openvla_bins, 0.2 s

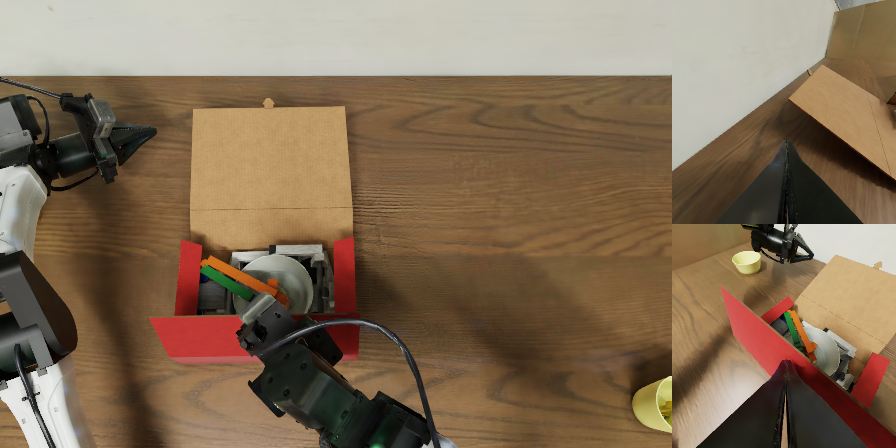R -89 137 664, -56 -31 77, 72 -64 26, 0. L -299 -147 846, 85 -37 38, 49 81 -31, 0. Camera 818, 0 -37 -93

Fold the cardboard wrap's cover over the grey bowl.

128 128 128 127 128 128 0 128 128 128 128 128 128 0
